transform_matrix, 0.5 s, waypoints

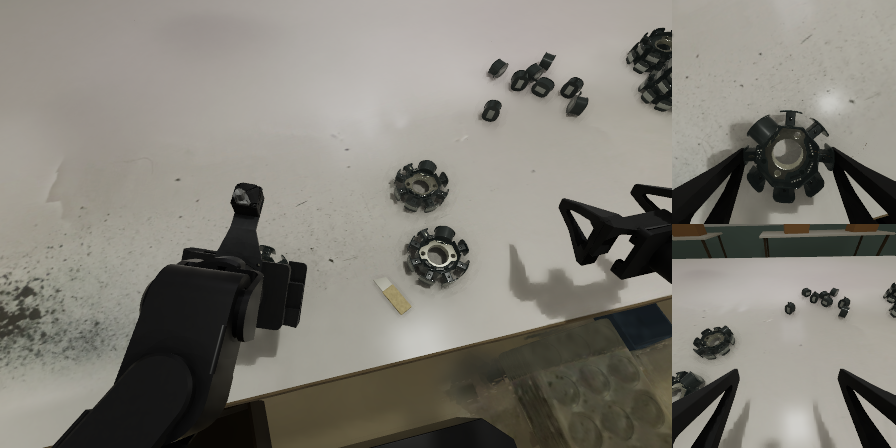R 441 -226 112, 93 1 -38, 0 -100 0, 99. L 453 212 55, 43 -10 -90, -33 -94 -6, 84. Camera 292 147 460, 47 -11 -88, -21 -98 1
right matrix: 0.379 0.005 0.925 0.441 -0.002 -1.000 0.006 -0.226 0.925 -0.004 -0.379 0.112; gripper: 0.099
left matrix: 0.838 -0.331 0.435 0.453 -0.321 -0.942 -0.098 0.212 0.442 -0.057 -0.895 0.055; gripper: 0.084

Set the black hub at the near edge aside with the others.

left matrix: 0.706 -0.590 0.391 0.516 -0.544 -0.806 -0.234 0.084 0.453 -0.048 -0.890 0.060; gripper: 0.070
